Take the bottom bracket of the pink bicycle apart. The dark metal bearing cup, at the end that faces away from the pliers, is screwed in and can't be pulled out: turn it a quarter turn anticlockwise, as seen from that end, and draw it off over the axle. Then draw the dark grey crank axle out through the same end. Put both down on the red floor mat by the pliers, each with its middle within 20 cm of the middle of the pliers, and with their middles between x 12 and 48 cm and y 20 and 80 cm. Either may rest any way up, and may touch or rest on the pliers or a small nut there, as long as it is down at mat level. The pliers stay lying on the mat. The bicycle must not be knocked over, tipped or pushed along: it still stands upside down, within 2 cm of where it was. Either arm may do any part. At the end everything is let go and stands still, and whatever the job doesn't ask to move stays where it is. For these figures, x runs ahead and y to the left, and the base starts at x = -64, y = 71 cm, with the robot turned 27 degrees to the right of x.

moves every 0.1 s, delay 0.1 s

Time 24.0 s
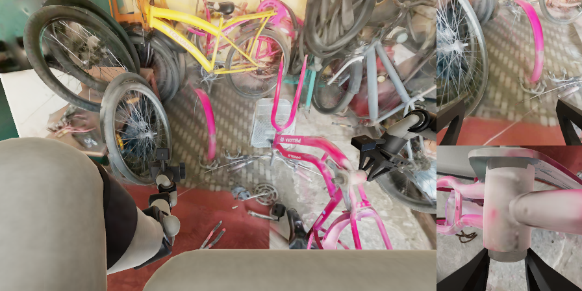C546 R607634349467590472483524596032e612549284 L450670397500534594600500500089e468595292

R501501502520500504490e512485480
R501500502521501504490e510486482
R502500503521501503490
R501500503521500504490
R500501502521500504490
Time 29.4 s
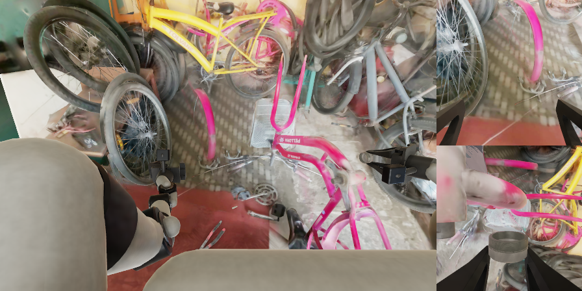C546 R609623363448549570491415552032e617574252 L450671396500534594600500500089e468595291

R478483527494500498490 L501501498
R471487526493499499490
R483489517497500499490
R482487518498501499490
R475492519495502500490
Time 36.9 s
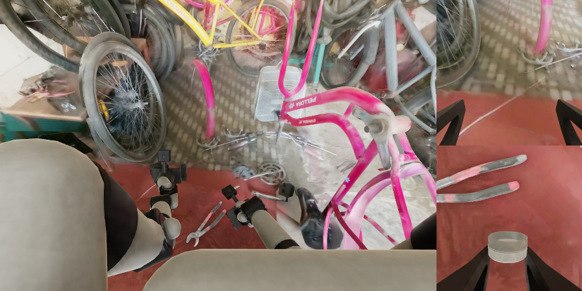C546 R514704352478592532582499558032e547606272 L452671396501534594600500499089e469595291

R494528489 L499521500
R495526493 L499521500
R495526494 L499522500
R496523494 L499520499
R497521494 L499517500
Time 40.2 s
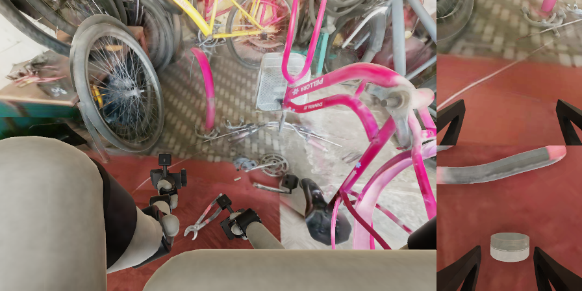C546 R509708345478592532581499558049e545607269 L451680391500548588600499500089e468594293

R501501499 L499522486488500501500
R501498500 L499497496495500501500e488471526
L499489500
R501496501 L497473507
R500491499 L494461510503499501500
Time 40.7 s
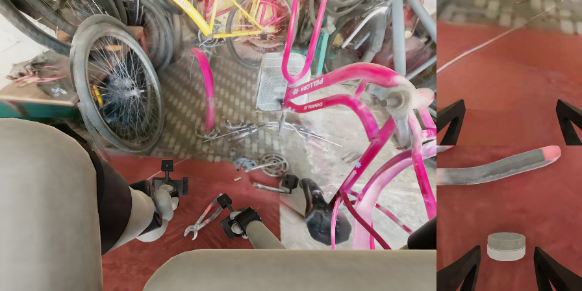C546 R510707345479592532582498558049e545607269 L453685385501561579600499499089e464584301

R500486500 L495458506
R499489499 L495468506
R502482502 L493470507
R502485501 L495481501
R503474507 L496477500
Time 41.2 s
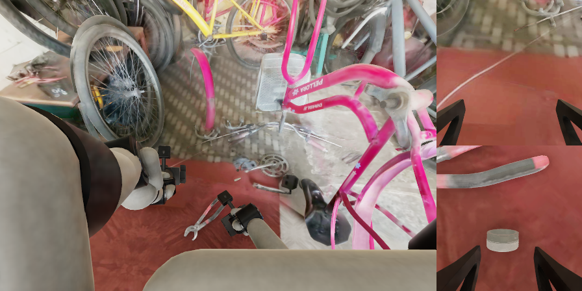C546 R511703346480593532581498558049e547608267 L452672388501559581600500498089e460569310

R502480506 L497481498
R506467514 L497476500
R505475510 L497481498
R507464516 L497476500
R505474511 L497481498
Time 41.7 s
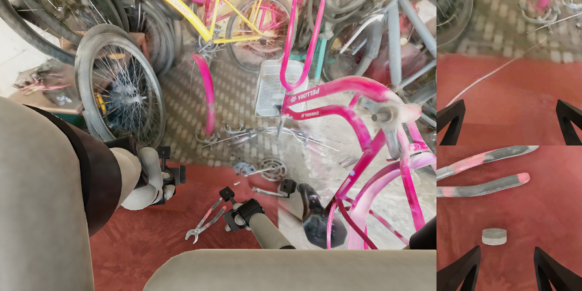C546 R513702350479593532581498558049e548607269 L452672388501559581600500498089e460569310

R508465515 L497476500
R505474511 L497481498
R508465515 L497476500
R506474511 L497481498
R508465514 L497475500
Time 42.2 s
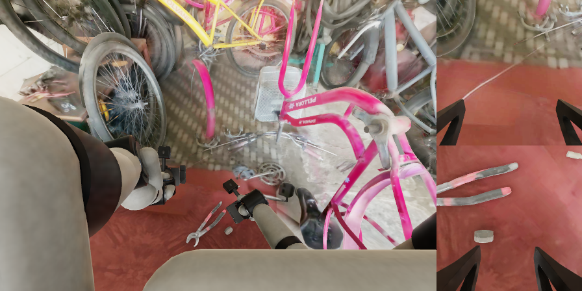C546 R516698356479593532581498558049e549606273 L452672388501559581600500498089e460569310

R505475510 L497481498
R507466514 L497475500
R506475510 L497481498
R508464516 L497476500
R505475510 L497481498
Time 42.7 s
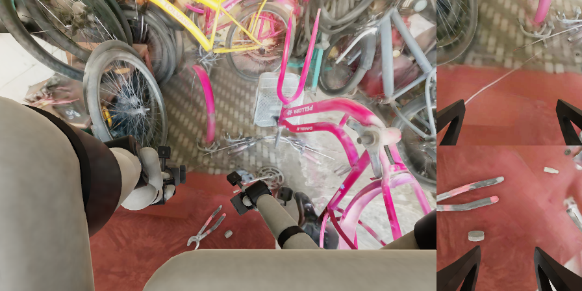C546 R519694362479592532581498558049e550605276 L452672388501559581600500499089e460569310

R507465515 L497476500
R506476509 L497481498
R507465514 L497476498
R511456518 L497473500
R507464515 L497478498
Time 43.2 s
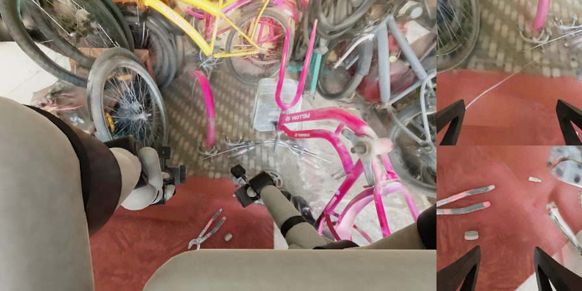C546 R523691367479593531581498558049e552603281 L452672388501559581600500499089e460569310

R508459518502499500500 L497475499
R504472509 L497482498
R507465510502497500500 L497477499
R504474507 L497482498
R505459511504494499500 L497476500
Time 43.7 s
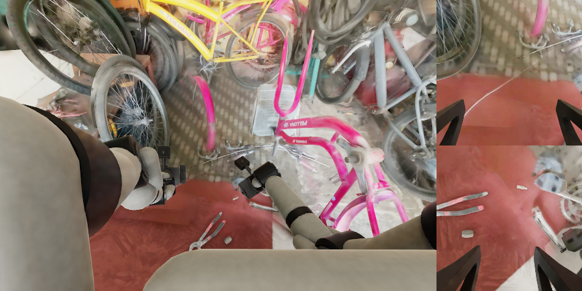C546 R527686373479592533580497560049e555601283 L452672388501559581600500499089e460569310

R502469507503495499500 L497481498
R504457509506493498500 L497476500
R504471505504495499500 L497481498
R504468505504494499500 L498485498
R502467503504492499500 L497490498
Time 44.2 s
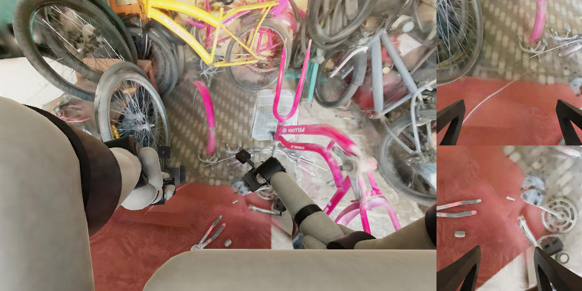C546 R528679377478590538574491566049e560601283 L452672388501559581600500499089e460569310

R504459505506491497500 L498492498
R504470504504494498500 L498495499
R505472502503494498500e521493499 L499497498
R505466504505493498500 L498500498
R504460507506491497500 L498501499
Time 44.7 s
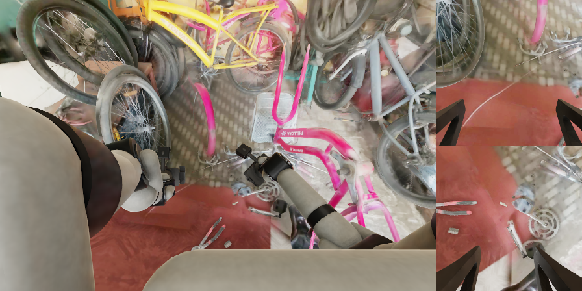C546 R530668379476588542565482574049e568600281 L451673388501559581600500499089e460570309

R504471505504494498500
R504472504504494498500 L499501498
R504468503505493498500
R503462504506491497500
R503470505504494498500
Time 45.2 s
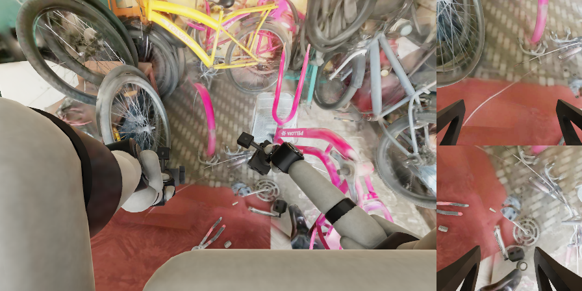C546 R531652381473584547555473579049e577597281 L451673388500559581600500500089e460570309

R503471504504494498500
R503468503504492498500
R503462504505490497500
R503469506505493498500
R501469505505493498500
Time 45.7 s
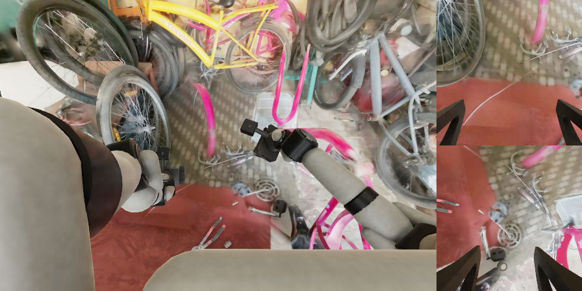C546 R533637384472581551544464582049e585591282 L451673388500559581600500500089e460570309

R501467503505492498500
R502462504506491497500
R501469505505493498500
R505471503505492499500
R510468501505491498500
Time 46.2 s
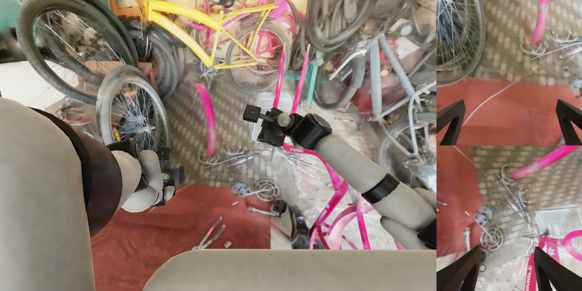C546 R534622386468578554532455584049e592585284 L451673388500559581600500500089e460570309

R513468500505491497500e523481499
R519476496505491498500
R528482493506492498500
R535489491505493497500
R533499486502493497500
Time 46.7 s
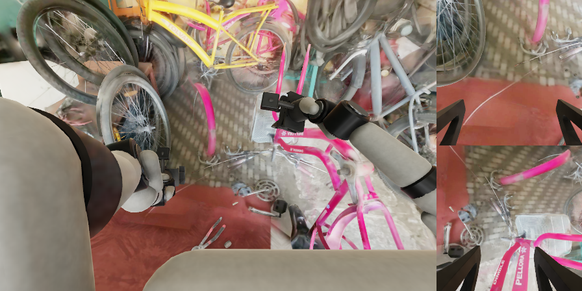C546 R544609387463573558518445581049e603578280 L451673388500559581600500500089e460570309

R532499486503493498500
R535497488504493498500
R525499490502495499500
R523500489502495499500
R526496489504494499500
